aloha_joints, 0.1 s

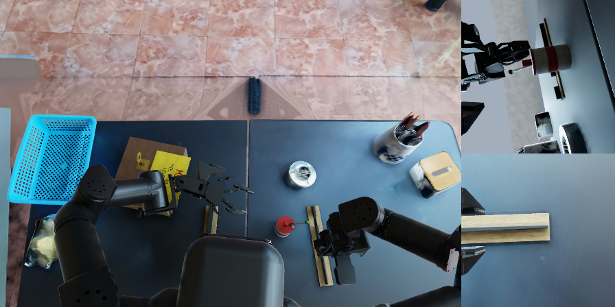R joints -79 -69 121 -114 43 -41 51, 232 -301 82, -14 -2 -99, -14 99 0, 33. L joints -65 33 -124 -76 -127 45 28, 358 -37 158, -15 -97 -21, 96 -19 19, 57. Camera 40 -1 1257, 40 2 -92, 8 -100 1
[-1.140, 0.582, -2.167, -1.323, -2.217, 0.789, 0.482, 0.55, -1.381, -1.209, 2.109, -1.995, 0.758, -0.724, 0.883, 0.32]

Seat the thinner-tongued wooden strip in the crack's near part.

[-1.140, 0.582, -2.167, -1.323, -2.217, 0.789, 0.482, 0.55, -1.369, -1.201, 2.113, -1.985, 0.772, -0.719, 0.869, 0.32]
